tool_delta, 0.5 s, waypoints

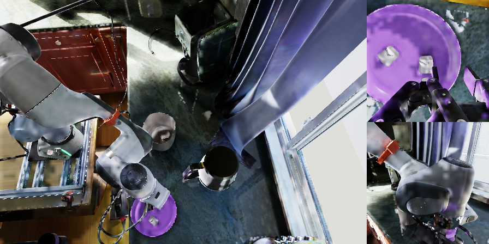R -131 945 159, -3 100 5, -22 -5 97, 41. Camera 1023, 0 89 45, 100 0 0

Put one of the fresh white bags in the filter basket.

R489479501506498499499
